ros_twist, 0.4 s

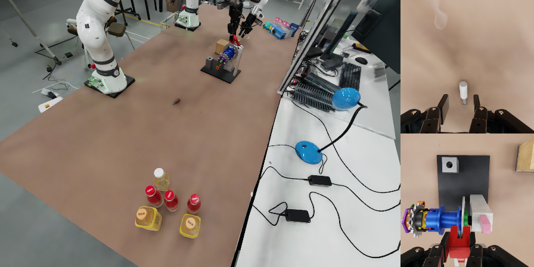R 562 1 265, 10 0 -100, 8 100 1, 31. L 509 515 57, -26 -33 -91, 78 -63 0, 39. Camera 834 -1081 767, -20 53 -83, 89 44 6

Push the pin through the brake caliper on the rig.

right_twist: {linear: {x: 0.007, y: -0.001, z: -0.016}, angular: {x: 0.00, y: 0.00, z: 0.00}}
right_gripper: {position: 0.001}
left_twist: {linear: {x: 0.000, y: 0.000, z: 0.000}, angular: {x: 0.00, y: 0.00, z: 0.00}}
left_gripper: {position: 0.038}
